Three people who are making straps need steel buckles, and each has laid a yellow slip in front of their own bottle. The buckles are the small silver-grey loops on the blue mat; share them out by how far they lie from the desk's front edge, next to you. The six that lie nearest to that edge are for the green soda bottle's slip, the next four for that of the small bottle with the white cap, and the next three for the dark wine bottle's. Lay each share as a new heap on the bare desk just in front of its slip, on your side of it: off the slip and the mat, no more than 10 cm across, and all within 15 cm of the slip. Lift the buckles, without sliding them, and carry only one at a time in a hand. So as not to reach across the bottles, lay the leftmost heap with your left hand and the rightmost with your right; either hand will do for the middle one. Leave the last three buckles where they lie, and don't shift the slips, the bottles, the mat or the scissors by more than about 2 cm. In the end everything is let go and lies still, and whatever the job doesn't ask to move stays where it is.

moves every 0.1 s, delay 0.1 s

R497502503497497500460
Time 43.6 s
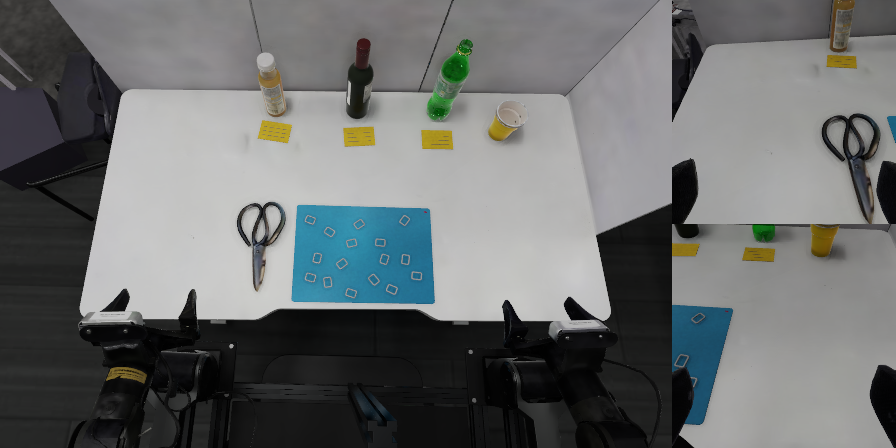C572 R589671269496553585600499505100 L432662273495551586600508501100

R494505507494494499460
R483511516486487497460
R475515524481481495465
R464517528479475493479
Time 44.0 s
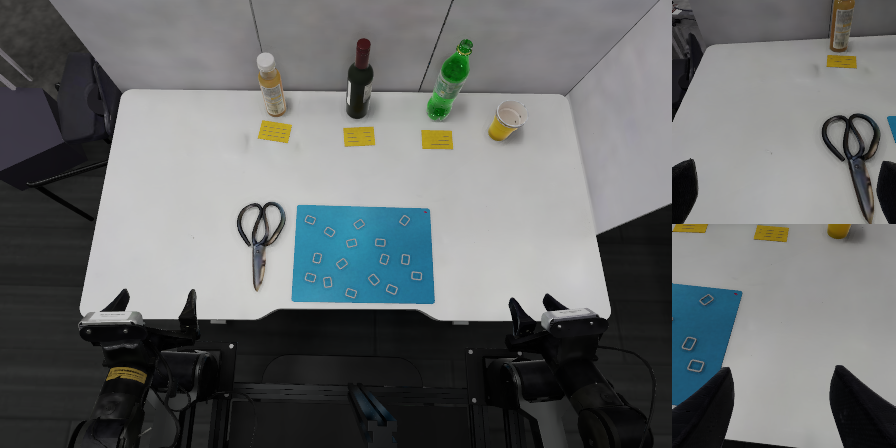C572 R586675271490563577599499514047 L432662273495551586600508501100

R455517530480471492493
R447519529482470491500
R442522528484471491500
R438525525486472490500
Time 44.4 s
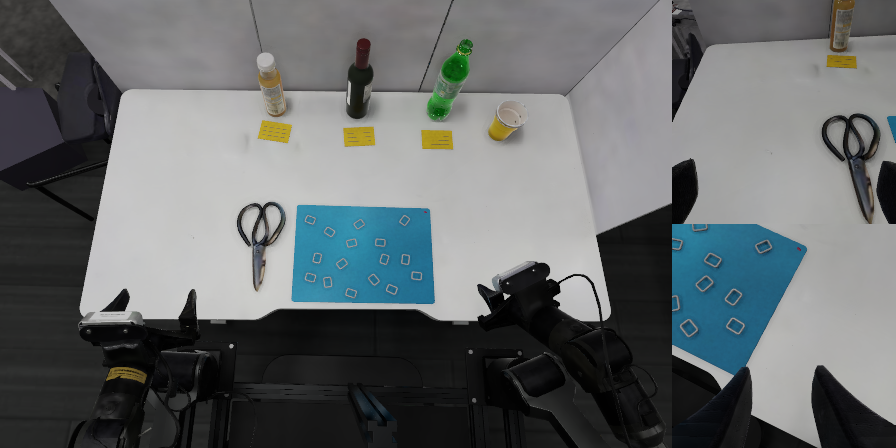C572 R569683280474584547586499550033 L432662273495551586600508501100

R434528522488472490500
R431531515491472491500
R430534511493474492500
R430537505494476493500
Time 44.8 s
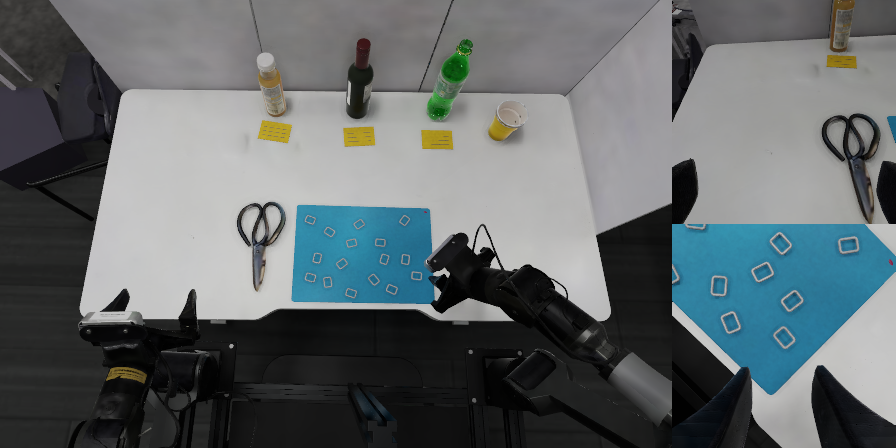C572 R552693285474593526569499572033 L432662273495551586600508501100

R431538501495477494500
R433541495497478495500
R434543490498479496500
R442539488499482497500
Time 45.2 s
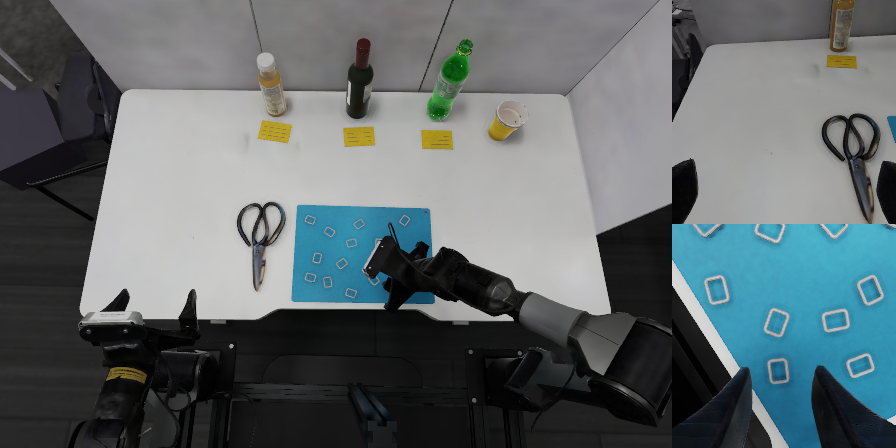C572 R530707284478597512548500588033 L432662273495551586600508501100

R450535488499485498500
R465525491500489499500
R475518493500492500500
R485509497500496501500
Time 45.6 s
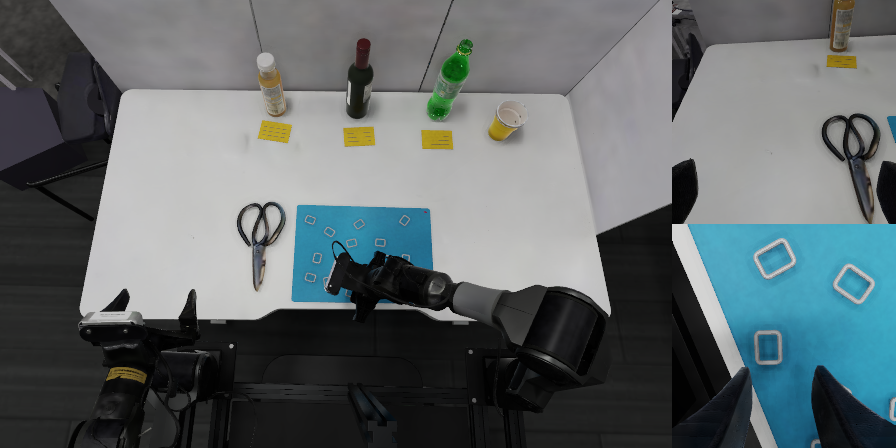C572 R517718280480598507533501594033 L432662273495551586600508501100

R491504500
R494501501
R495500501
R495500501
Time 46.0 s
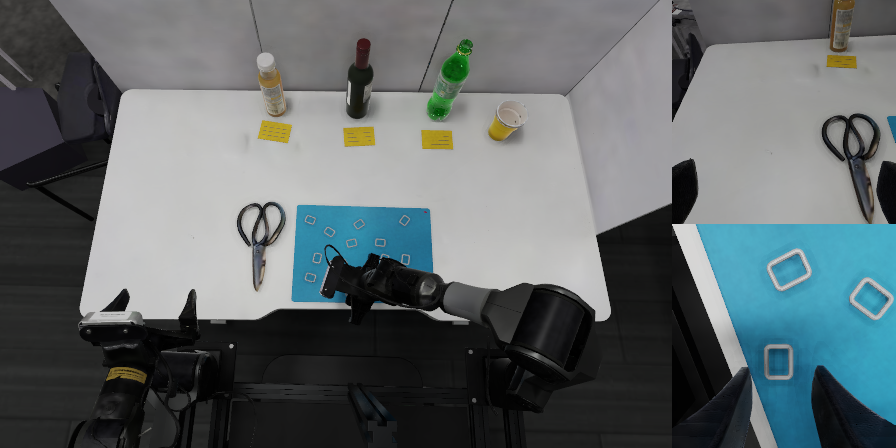C572 R515720280480598506531501595033 L432662273495551586600508501100

R495500501
R495500501
R496500501
R496500501
R496500501
R496500501
R496500501
R496500501
R497500501
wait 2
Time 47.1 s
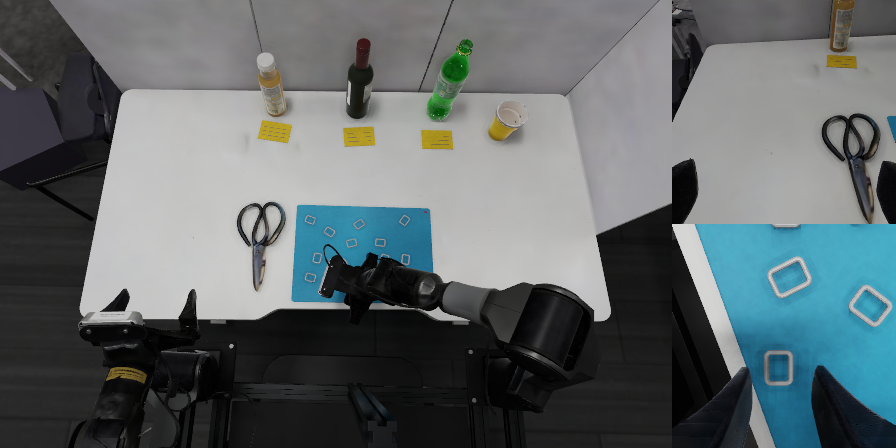C572 R514720280479598506531501595033 L432662273495551586600508501100

hold
R498508500
R496516499
R496520499
R498521499500499500500
R500516499
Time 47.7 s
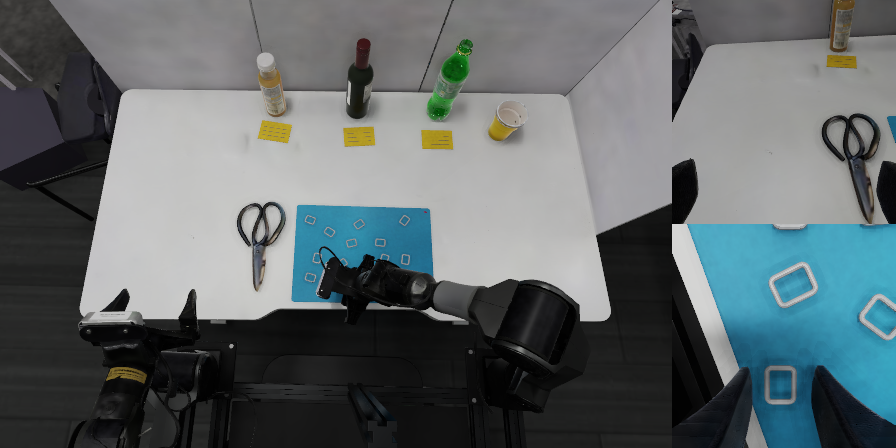C572 R512725280478597506530501595033 L432662273495551586600508501100

R502513499
R503508498500500499490
R503506498500500499490
R504505500500501499482
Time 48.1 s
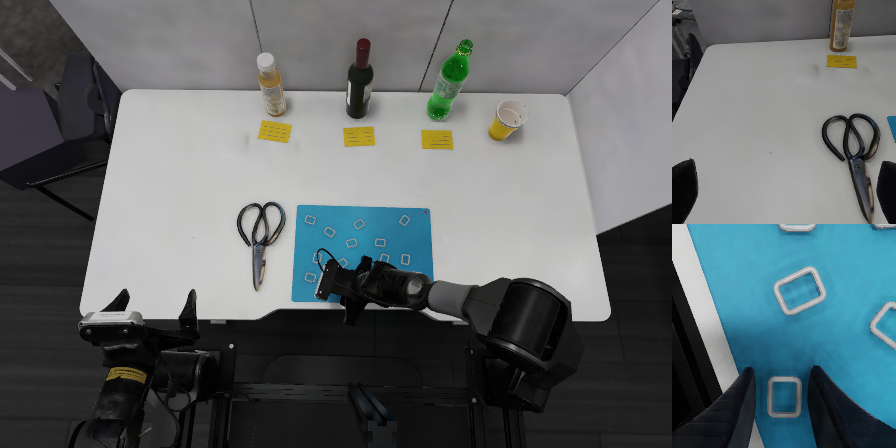C572 R511726279478597506529501596025 L432662273495551586600508501100

R504505501500501499487
R504504503500501499492 L502503504496501499460
R505504503500501499493 L504506509492502498460
R505503503500501499493 L512514520483505495460
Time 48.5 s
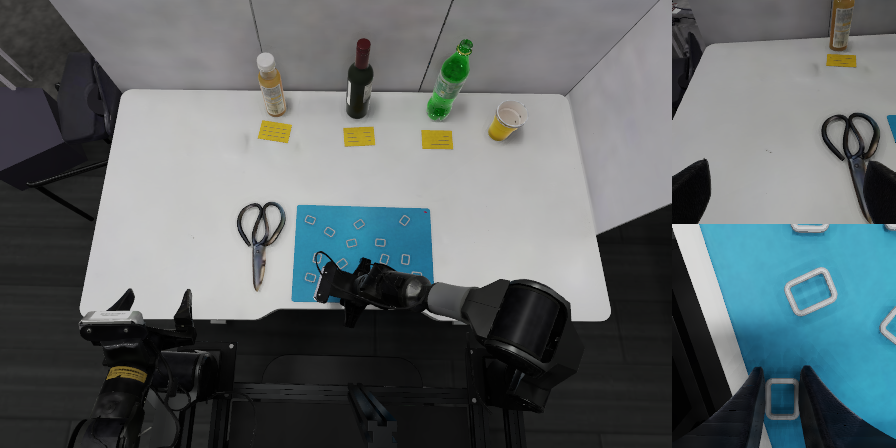C572 R511726279478597505528501596019 L432663274496554584600507500066

R505501503 L519519529476507493466
R505494503 L529520537473507494479
R505488503 L536519541472507496493
R510477510500505499490 L544519544475506499500
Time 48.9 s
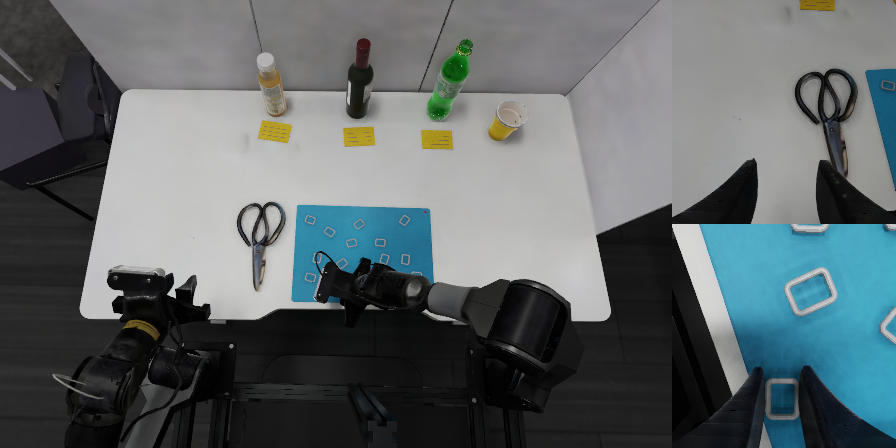C572 R511725279478597506528501596019 L441672283507579561599500489032

R514468517500508500490 L551519545477505501500
R528467537500516499490 L558520543482505502500
R539471552500522499490 L563522542485505503500
R549480565500528499490 L567524537489505503500
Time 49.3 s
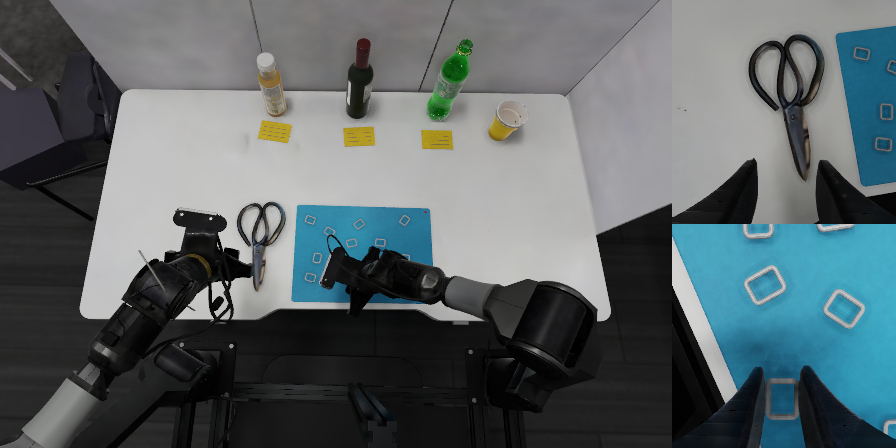C572 R517716288479597509541501591019 L459679296507592538598500482032

R553487570500530499490 L570526533491504503500
R555492571500532499490 L571529527493504503500
R555495571499532498490 L572530523495504502500
R556499570499532498490 L573532517497504501500
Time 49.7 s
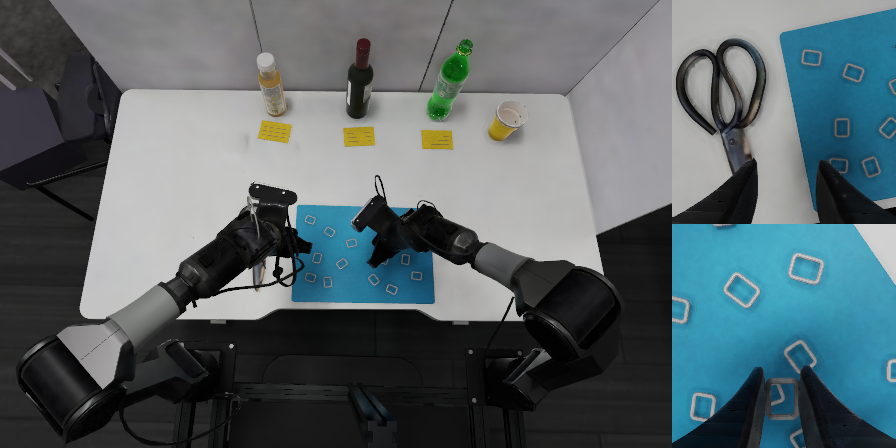C572 R531713309481597516567501574019 L479689304504596527597503476032

R556501569498531498490 L573533513498503501500
R556502568498532498490 L572535508499503500500
R556503568498532498490 L572537505500503500500
R557509567498532499490 L571539499500503499500
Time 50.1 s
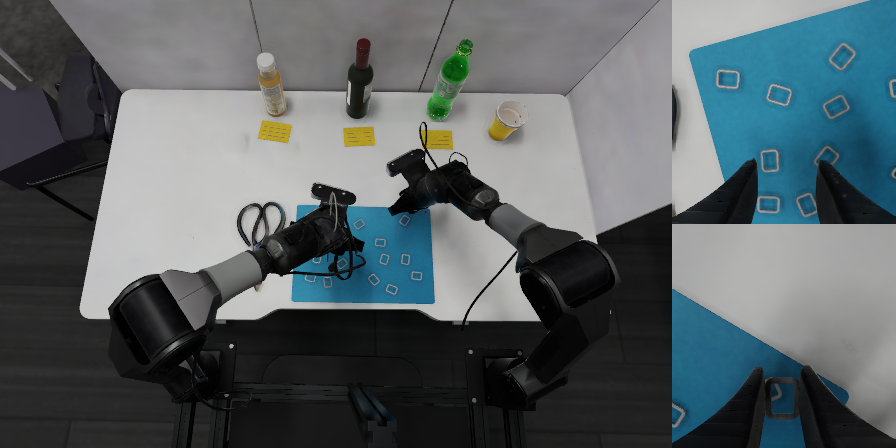C572 R549713337489597522591501542019 L506703306503597523596504471032

R557515567497532499490 L571540495501503499500
R552521558497529499490 L562536492501503498500
R546524550497526498490 L554532491501503498500
R534520533498519498490 L538522494
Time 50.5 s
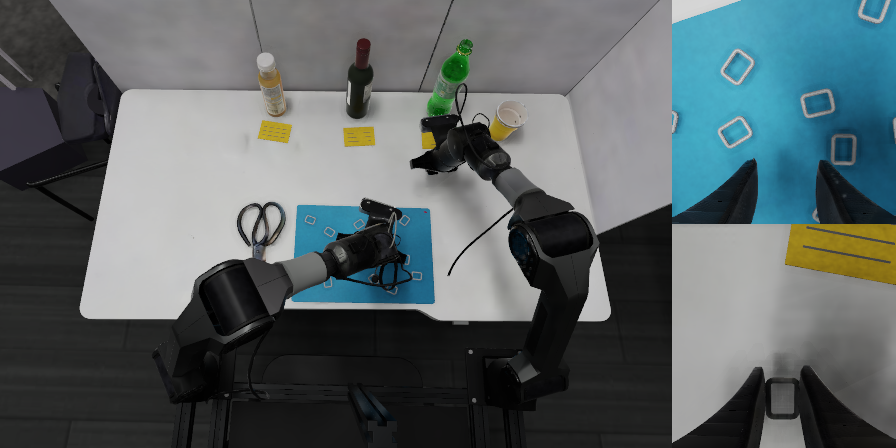C572 R563719357496597523599501513019 L525715304504597522595504468032

R524516521498513498490 L527514496
R515508509498507499490 L515506499
R510502502498504499490 L508502501
R508499498498502499490 L504500502
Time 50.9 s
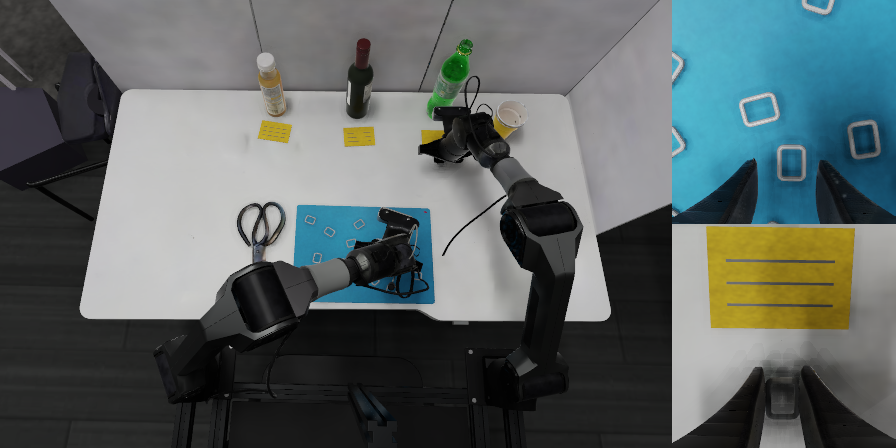C572 R569725365500597523600500500019 L532720302505597522594503467032

R506499498 L503500502
R506499497 L502500501
R506499497
R506499497
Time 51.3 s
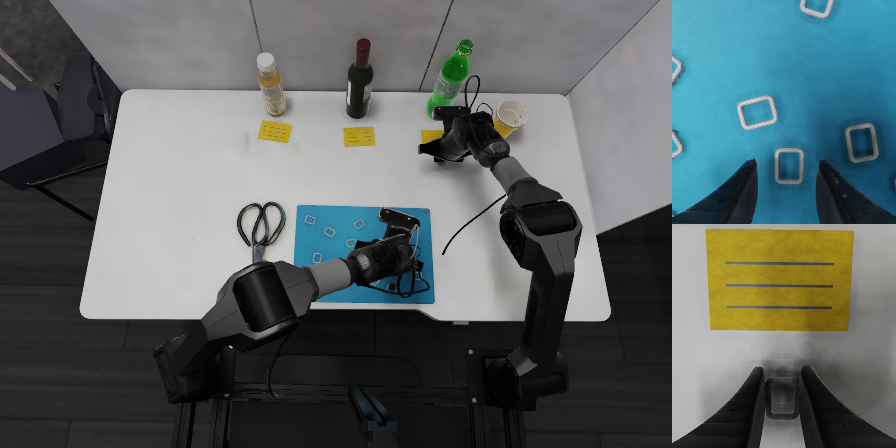C572 R569724365500597523600500500019 L533720302505597523594503467032

R506499497 L502499501
R506499497
R506499497
R506499497
R505499498
R503499499
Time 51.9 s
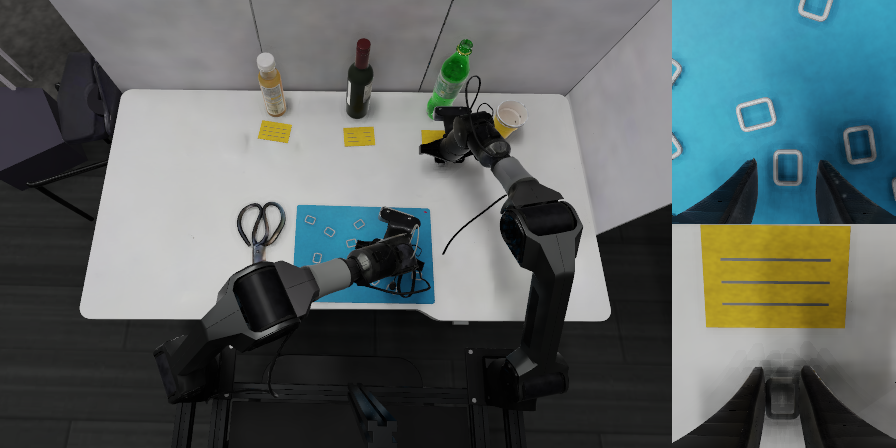C572 R570725364500598522600500500019 L533720302505597523594503467032

R502498500
hold
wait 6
R502503500 L500508500
R504506499 L500515500
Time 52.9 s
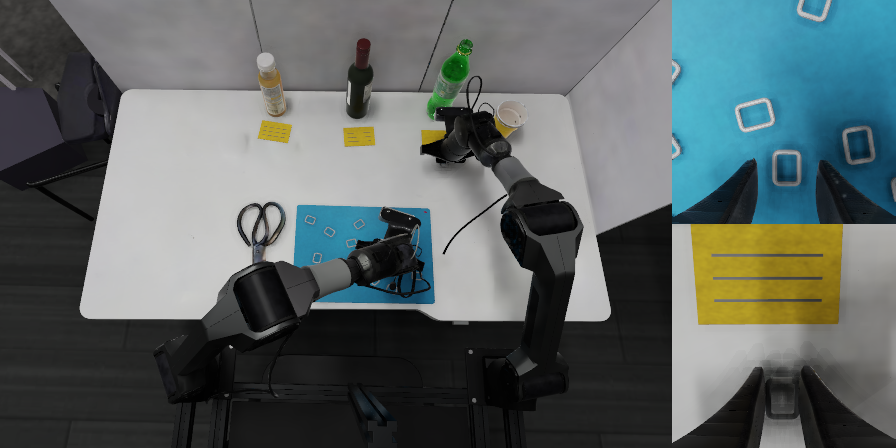C572 R571725364501598521600500499019 L533720302505597523594503467032

R503507499 L500520500
R502508499 L498522499
R500506500501500500514 L497518499
R499505500501500500507 L497514499
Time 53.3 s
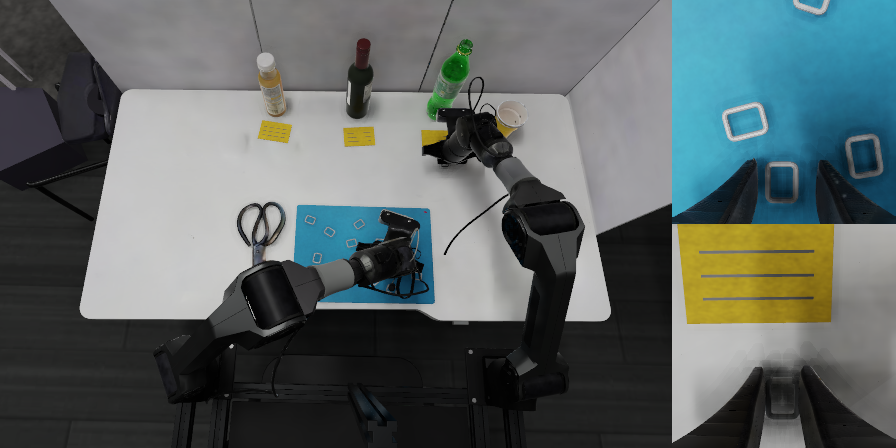C572 R572725364501598521600500498020 L534725302506597524594503467032

R499502500 L497507499500500500490
R499499500 L497505499500500500490
R499494500 L499504499500500499483
R499488500 L501504498499500499487
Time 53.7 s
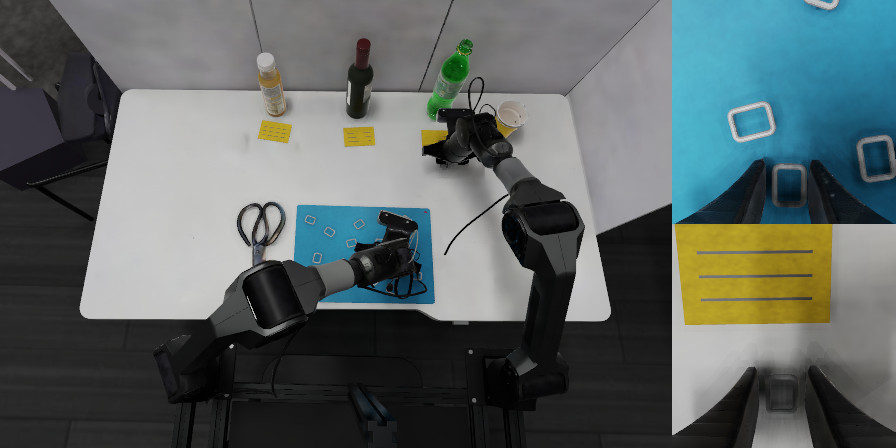C572 R572725364501598521600499498026 L533726303504597524594504467021

R498484498 L502504498499500498492
R497481498 L502503498499500498492
R495481495501498500506 L502502498499500498492
R494483493500497500506 L502500498
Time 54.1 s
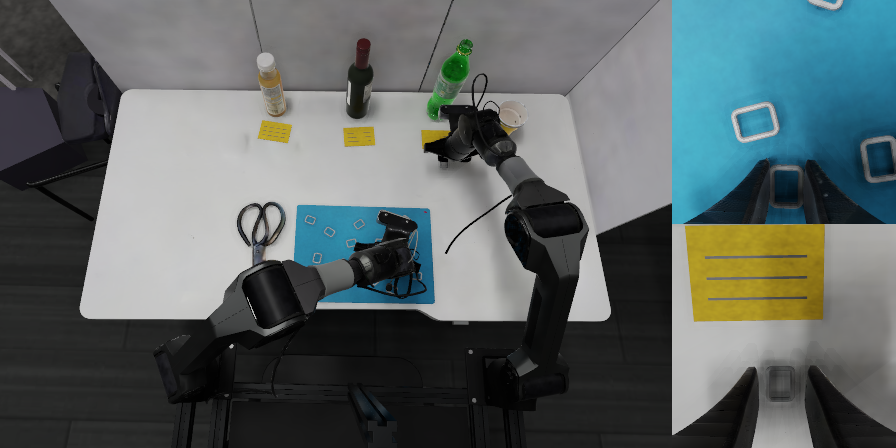C572 R572721364501598522600499497027 L532726303504597524594505467018

R491485488500496500500 L502494498
R488489482499495500500 L502487498
R483493475499493500500 L496477503
R480495471499491500500 L489469509500499499490
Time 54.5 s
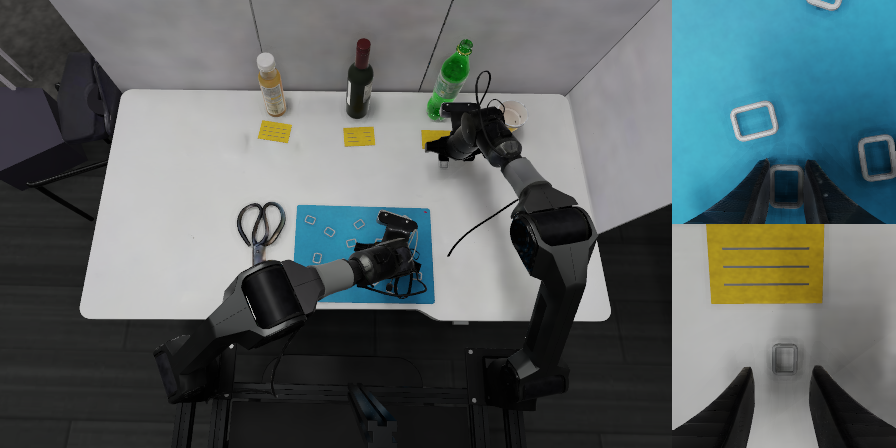C572 R571716360501598522600499499031 L533725303505597524594504467018

R474496466500489500500 L470468526500496500490
R471497463502487501500 L454472540499494500490
R465499454502485501500 L439482550499493501490
R461499447502483501500 L433491552498493501490
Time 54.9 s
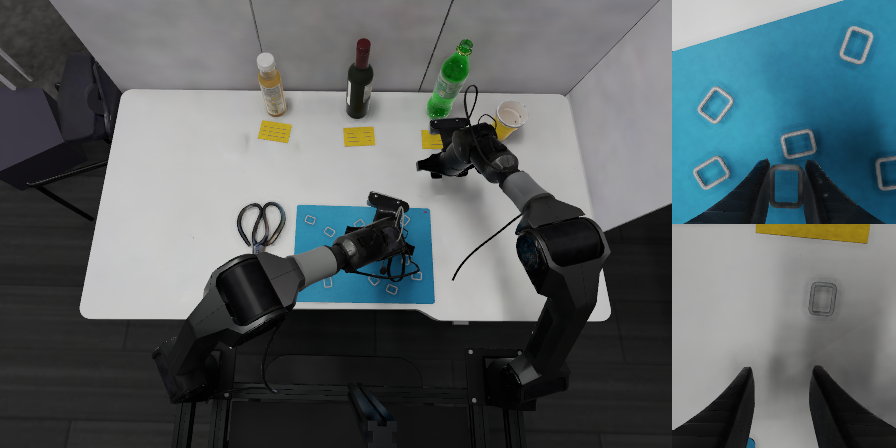C572 R564714348499598520600499509031 L525715312506596526596502471018

R455500438502481501500 L433497552498493501490
R452500431502480501500 L434498552498493500490
R450501427502479501500 L436498553499494499490
R450501426502479501500 L438497553500494499490
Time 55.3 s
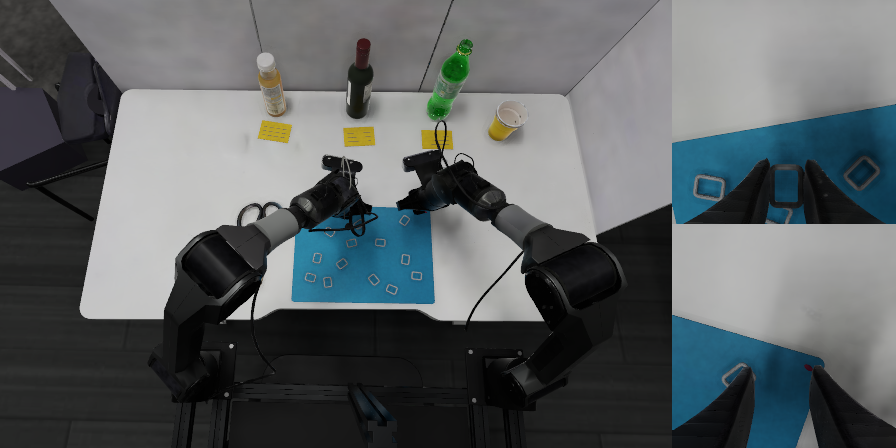C572 R550713327495598519595499530031 L503715331501597523598504480018

R450506426502480501500 L439497555501494499490
R451511425502480501500 L440499555500494499490
R457515433501482501500 L438507554499494499490
R462517441501484502500 L438514552498494499490
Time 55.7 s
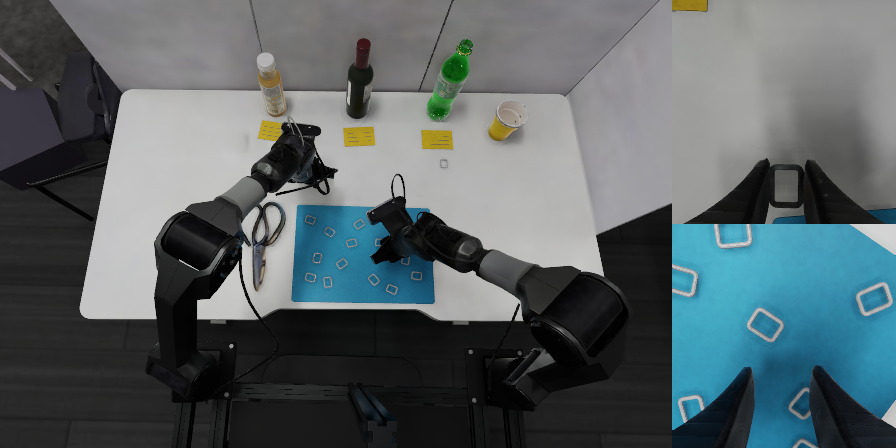C572 R534715302491598519586498552031 L483714351501597525599502488018

R473514458501489502500 L444520545498494499490
R481511471501493502500 L451524539498495500490
R490508484500496501500 L465520526498496500490
R496507491 L478515517
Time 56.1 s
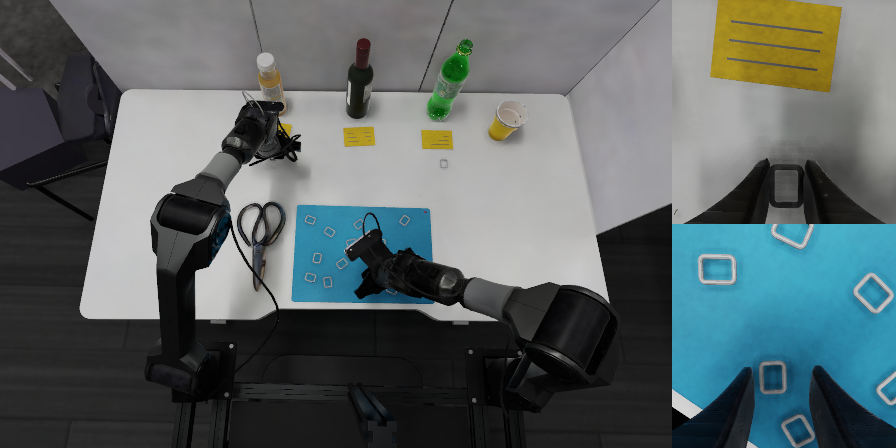C572 R526718290487597519579499561031 L464721367499597524600502496018

R499507494 L490508507
R500507495 L496503502
R500507495
R500507495
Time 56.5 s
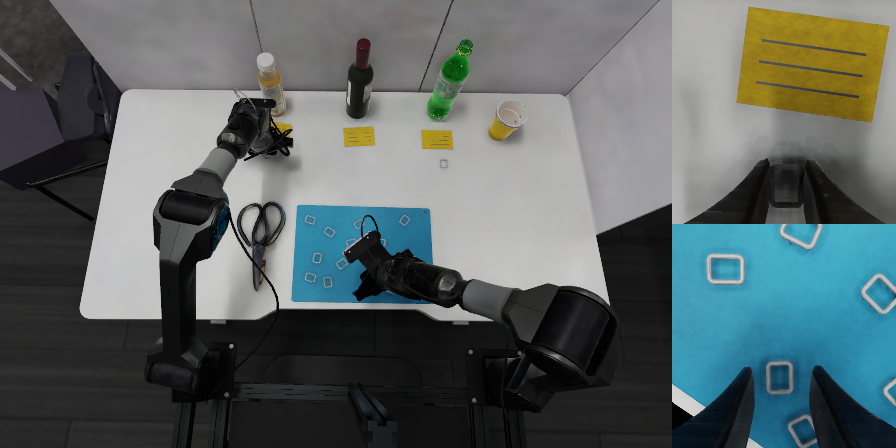C572 R525718289486597519579499562031 L461724371498597524600503497018

R500507495 L499499499
R500507495
R500506496
R500503497
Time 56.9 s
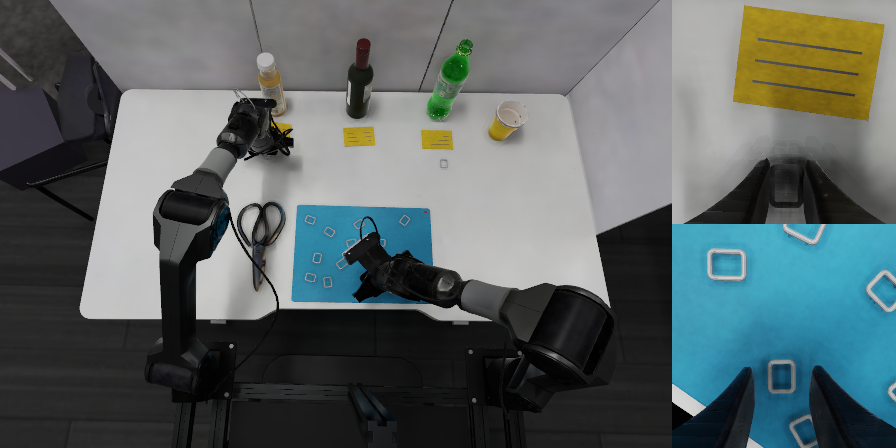C572 R525719288487597518578499562031 L461724370499597523600502497018

R499502498
R499502498
R500502498
R500502498
R500502498
R500502499
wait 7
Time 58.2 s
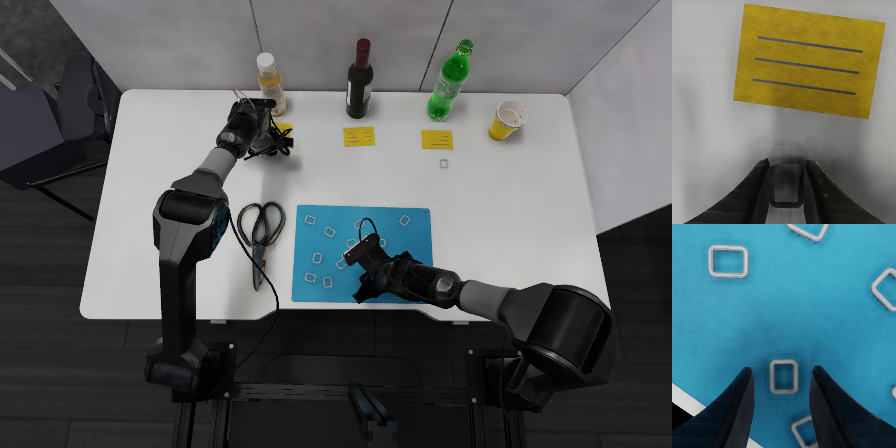C572 R525719288486597518578499563031 L461724370499597523600502497018

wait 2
R501508499 L499503500
R501516499500499500500 L498506499
R501521500 L498507500
R501521501 L499508500
R501516502 L500508499501500500514
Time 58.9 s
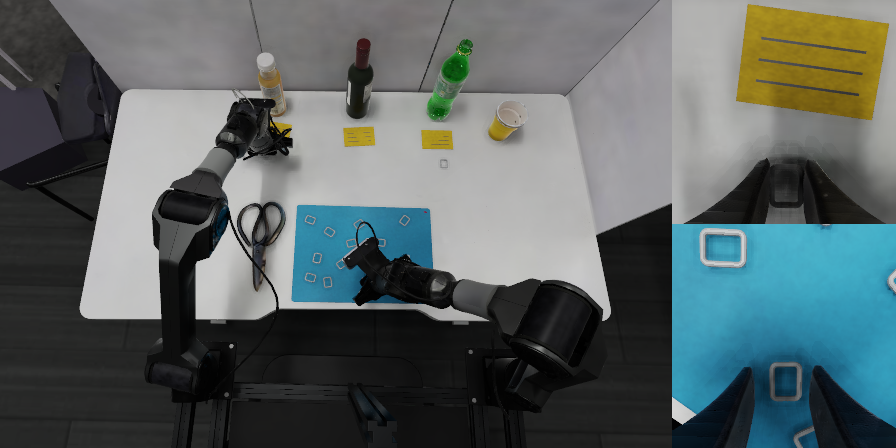C572 R525725287487598517577499564031 L461724370499597523600502497018

R501511502 L500506499501500500507
R500508502500500500492 L500503499
R500506502500500500492 L500498500
R500505502500500500483 L500492500
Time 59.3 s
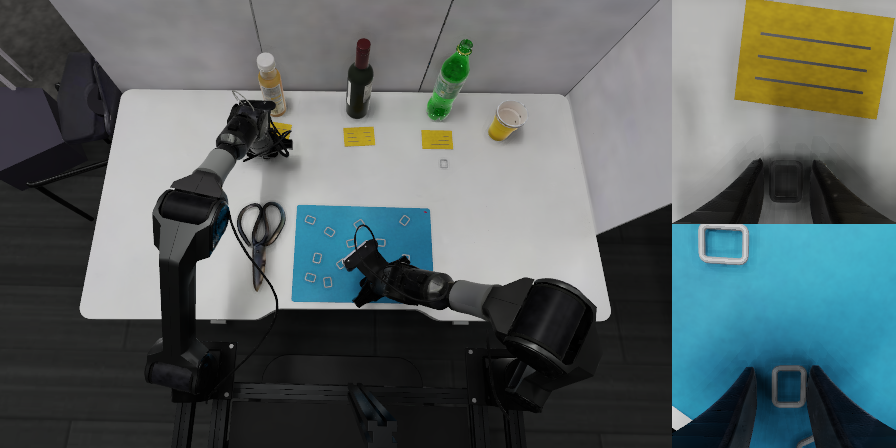C572 R525726287486597518576499564024 L461726370499597523600502497025

R502505503500501500487 L500486500
R504505504499501499492 L501480498500501500500
R504504505499501499492 L503477498
R504503505499501499492 L506478495501504500506
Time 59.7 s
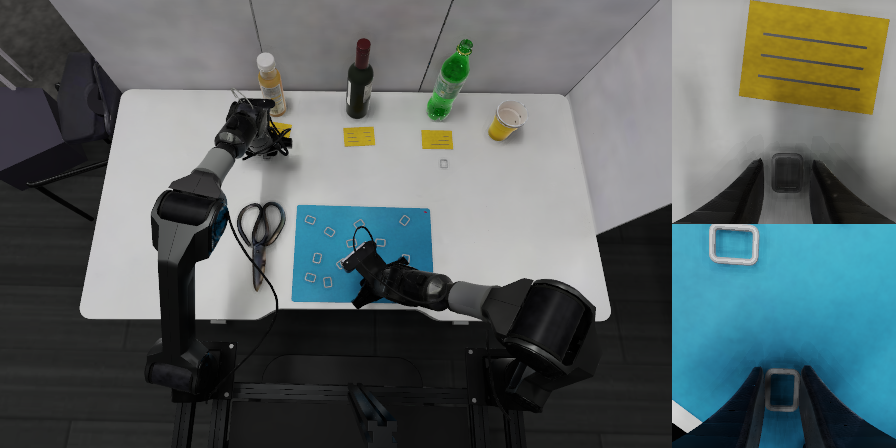C572 R524726286485597518576499565019 L460723370499597522600502497025

R504502504 L509480493501506500506
R504495504 L514484486501509500500
R504488504 L520489480500512500500
R508477512500504499490 L528493472499517500500
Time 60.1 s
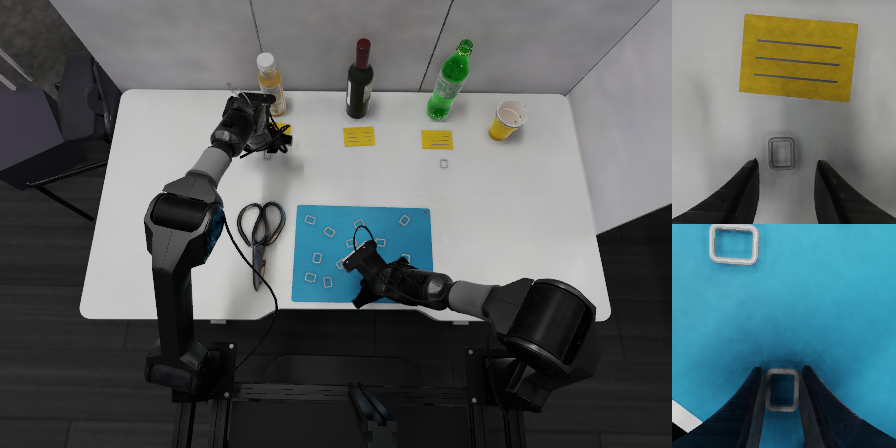C572 R524726286485597518576500565019 L462716367500597523600502491030

R511466520500505499490 L534495470501521499500
R519464540501510500490 L543496461501526499500
R528467555500514500490 L549497455502530499500
R536476568500518500490 L555498449502534499500
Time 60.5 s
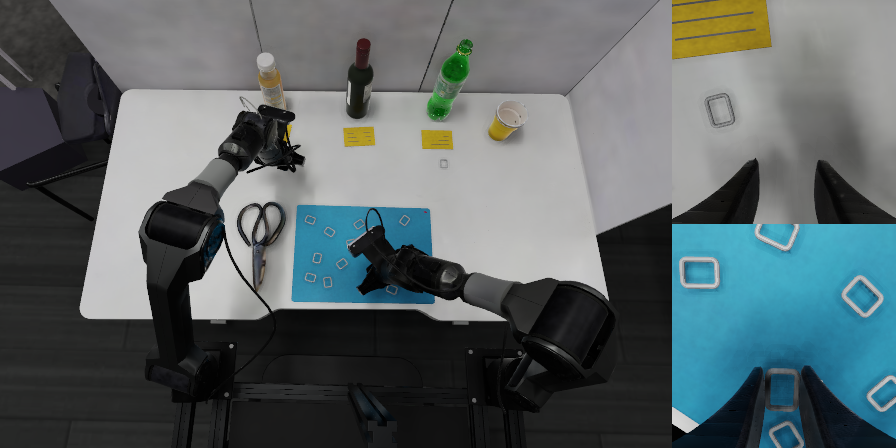C572 R530717297488598519582499557019 L475715353507598520593501463030

R540483573500519500490 L558498446502537499500
R541490575500520500490 L559499445502538499500
R542496574499520500490 L558499444502538499500
R542499573499520500490 L557504443502538499500
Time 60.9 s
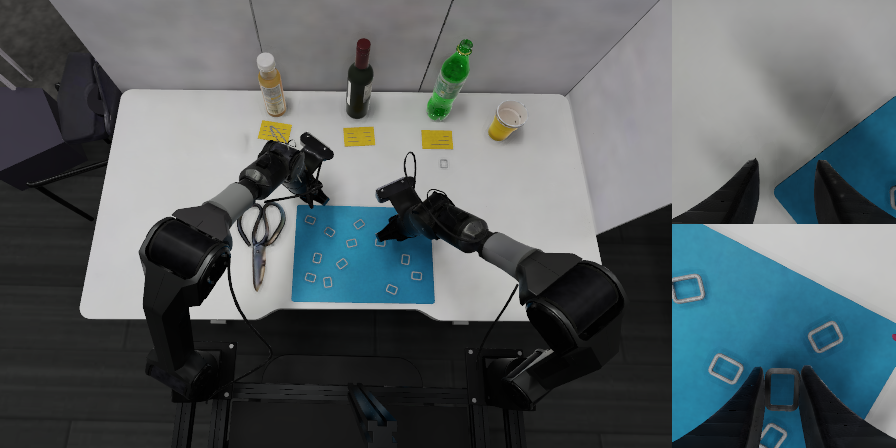C572 R541713319492597522592499539019 L491714337515598516573500432030

R542499573499519500490 L557508442501537499500
R542505573499519500490 L551512448501533499500
R542510573499519500490 L545514454501529499500
R538516565498518500490 L531513467501521499500
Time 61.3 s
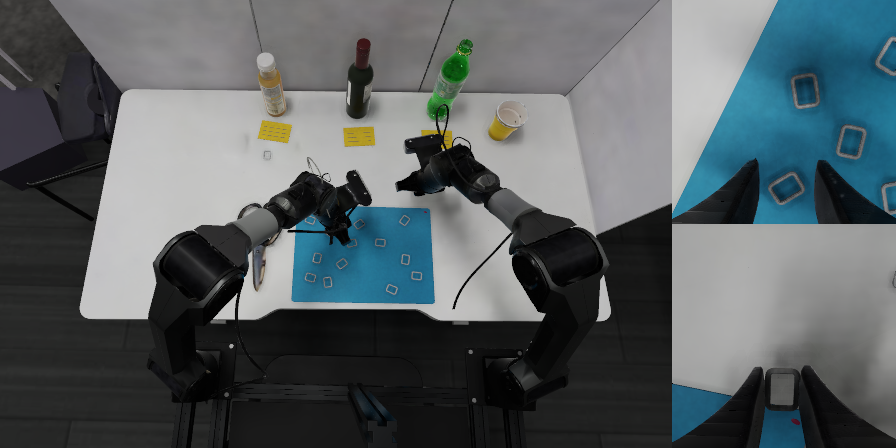C572 R554716344497597523598499518019 L509716319522597509540499408030

R533519556498516500490 L521512477500515500500
R524516539498512500490 L510510487500508500500
R517511526499509500490 L504507493500503500500
R509503512499505500490 L501505496
